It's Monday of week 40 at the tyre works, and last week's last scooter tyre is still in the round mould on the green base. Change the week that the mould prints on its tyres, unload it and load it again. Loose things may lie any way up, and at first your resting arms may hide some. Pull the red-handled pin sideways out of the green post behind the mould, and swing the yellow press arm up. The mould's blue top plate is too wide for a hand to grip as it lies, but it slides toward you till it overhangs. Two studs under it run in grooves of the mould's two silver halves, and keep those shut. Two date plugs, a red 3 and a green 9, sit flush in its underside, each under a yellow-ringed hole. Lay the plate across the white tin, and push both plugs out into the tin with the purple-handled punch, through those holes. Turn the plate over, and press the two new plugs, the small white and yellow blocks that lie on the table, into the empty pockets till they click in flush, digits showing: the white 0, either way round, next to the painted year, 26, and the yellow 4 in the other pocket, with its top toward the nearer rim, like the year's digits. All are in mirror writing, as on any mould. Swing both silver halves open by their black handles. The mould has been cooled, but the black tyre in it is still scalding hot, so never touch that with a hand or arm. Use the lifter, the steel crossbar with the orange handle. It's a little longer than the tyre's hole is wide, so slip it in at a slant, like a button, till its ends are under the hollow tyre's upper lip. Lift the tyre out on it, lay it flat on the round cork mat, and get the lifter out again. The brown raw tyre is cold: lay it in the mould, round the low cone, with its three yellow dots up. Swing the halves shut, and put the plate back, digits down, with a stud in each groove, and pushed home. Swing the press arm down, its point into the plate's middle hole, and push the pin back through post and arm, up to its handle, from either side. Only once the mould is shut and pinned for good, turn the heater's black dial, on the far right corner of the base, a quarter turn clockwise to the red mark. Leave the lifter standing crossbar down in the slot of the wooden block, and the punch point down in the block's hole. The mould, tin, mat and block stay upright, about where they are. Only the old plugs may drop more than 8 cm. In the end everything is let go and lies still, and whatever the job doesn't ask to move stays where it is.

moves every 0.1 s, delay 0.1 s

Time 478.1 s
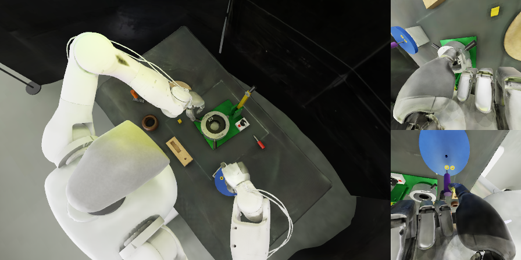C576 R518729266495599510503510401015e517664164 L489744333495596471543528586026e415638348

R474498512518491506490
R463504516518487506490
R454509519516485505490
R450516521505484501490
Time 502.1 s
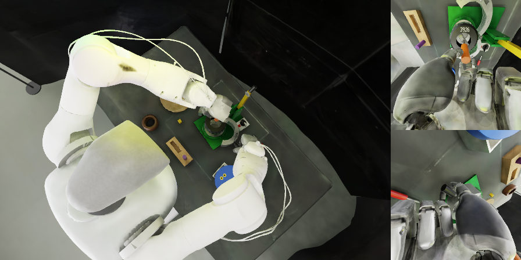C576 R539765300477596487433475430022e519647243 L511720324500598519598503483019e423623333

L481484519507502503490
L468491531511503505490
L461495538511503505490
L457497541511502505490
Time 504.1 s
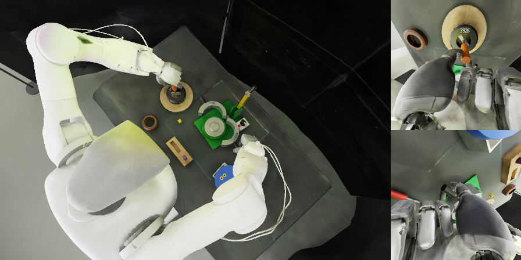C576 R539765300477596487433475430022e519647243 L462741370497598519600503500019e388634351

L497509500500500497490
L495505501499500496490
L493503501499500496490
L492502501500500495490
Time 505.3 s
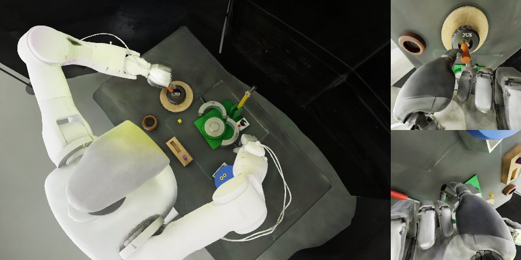C576 R539765300477596487433475430022e519647243 L455744370517597517598483501018e376640352

L496499501500500495490
L496499500500500495490
L496500500500500495490
L496500500500500494490
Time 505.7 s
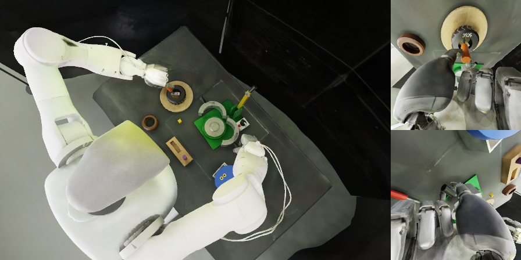C576 R539765300477596487433475430022e519647243 L453744370524596517597476501018e372642352

L496499500500500494490
L496499500499500495490
L496499501499500495490
L496500501500501495490
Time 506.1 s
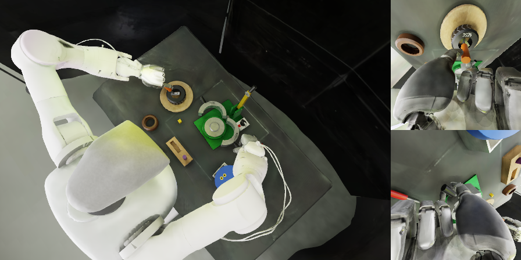C576 R539765300477596487433475430022e519647243 L451744371531594516595468501018e368644352

L498500500500500497490
hold
hold
hold
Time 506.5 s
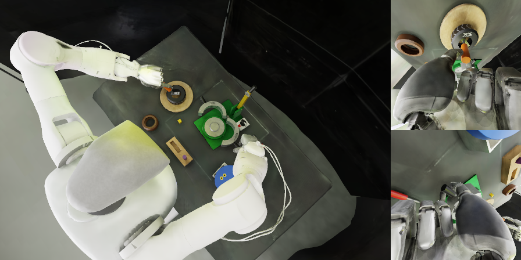C576 R539765300477596487433475430022e519647243 L451744371534593516594466501018e367645352

hold
L503498500
L506497500500500499490
L508496499
L509496499
L508492500e496501499
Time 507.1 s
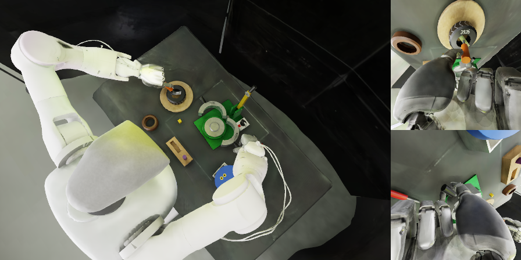C576 R539765300477596487433475430022e519647243 L454742370535592516594465501018e367645352

L505489500e493500497
L502487500
L501486500
L501491500
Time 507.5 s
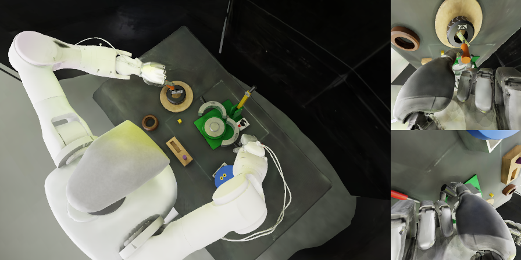C576 R539765300477596487433475430022e519647243 L455737370534593516594465501018e365644351

L500497500
hold
hold
hold
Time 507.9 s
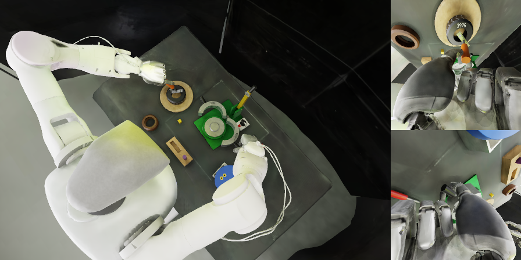C576 R539765300477596487433475430022e519647243 L455736370535592516594465501018e365642350

L500493494501503502490
L501486488501505504490
L503488473503511509490
L503495459505516514490
L504498450506520518490e538464492
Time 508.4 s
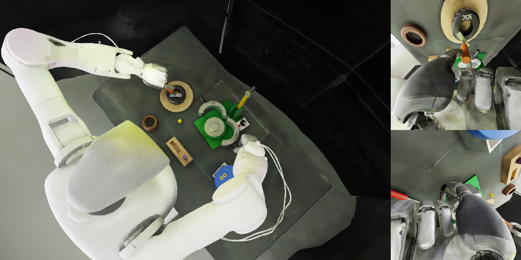C576 R539765300477596487433475430022e519647243 L456732359524596515596478485018e370634347

L504499446506522520490e546464490
L503500443507523520490
L504500441506523518490
L505502440505522515490
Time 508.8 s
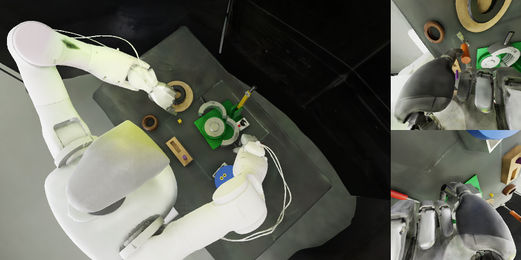C576 R539765300477596487433475430022e519647243 L457732335502598520588507453018e388623343

L506505440504520513490
L506509443501517505490
L506512447498514497490e524510504
L507513457496509493490e515516510
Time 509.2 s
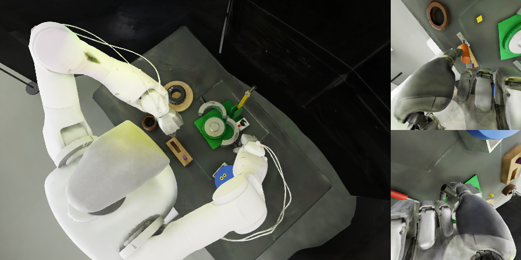C576 R539765300477596487433475430022e519647243 L460735310501598522573514433018e403621340

L507513466494505491490
L505509476495503493490
L502506483497502495490
L501503492499502497490
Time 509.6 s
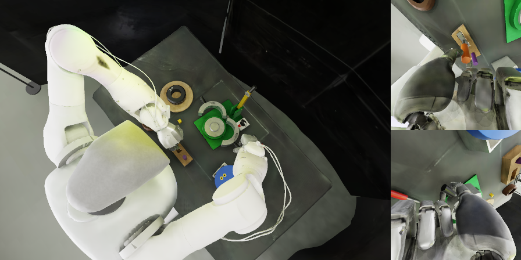C576 R539765300477596487433475430022e519647243 L462739299512598515570503429018e407625343

L500501498
hold
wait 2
L500504500
L500507500499500500490
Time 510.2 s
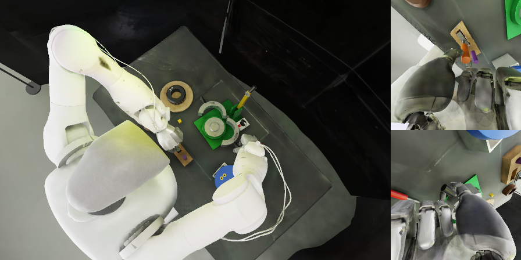C576 R539765300477596487433475430022e519647243 L462740299512598515569502428018e408627344

L500507500
L500506499
L500506499
L500506500
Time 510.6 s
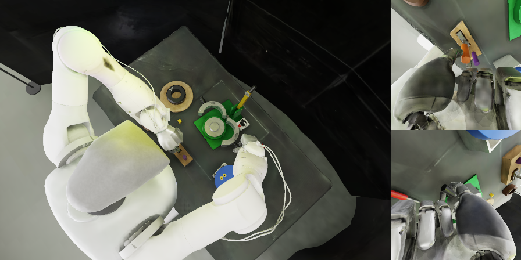C576 R539765300477596487433475430023e519647243 L462743299512598514569502428018e410629344

L500503500
L500503500
L500504500
L500504500
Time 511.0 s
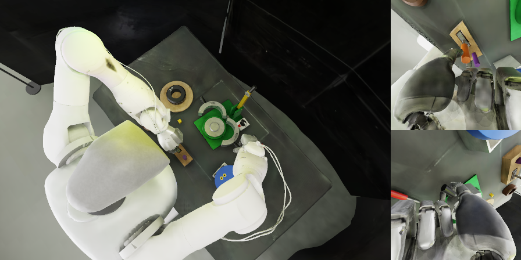C576 R539765300477596487433475430023e519647243 L462744299512598514569502428018e411630345

L500503500
L500503499
L500503499
L500503500
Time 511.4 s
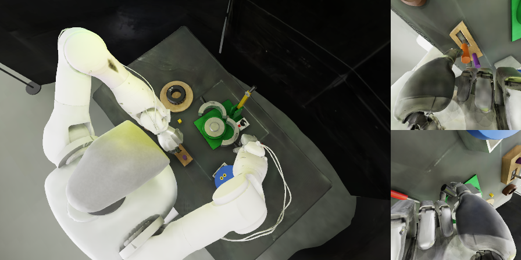C576 R539765300477596487433475430023e519647243 L462746299513598514569501428018e412631345

L499504500
L499504500
L500503500
hold
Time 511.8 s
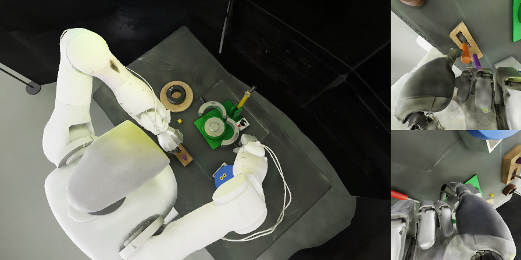C576 R539765300477596487433475430023e519647243 L462747299512598514569502428018e413632345

hold
L500499500499499500514
L501499501499499500506
L501498501500500500513
